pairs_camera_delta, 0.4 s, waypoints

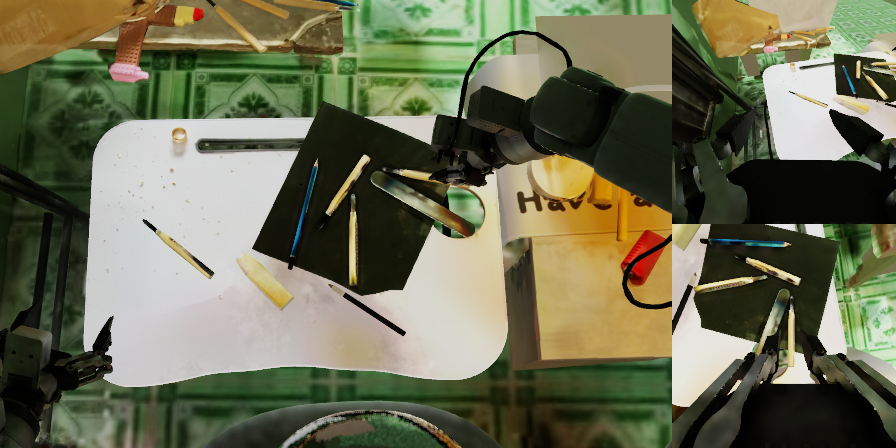R 143 -81 1214, -44 15 89, 18 -95 26, 26. L -332 108 1069, 18 -61 77, 98 21 -5, 92. Camera 1220, 0 -25 -97

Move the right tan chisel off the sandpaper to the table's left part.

R: position x=+10 y=-5 z=+1 rotation rx=+0.0 ry=+0.2 rz=+0.2 grip=+1
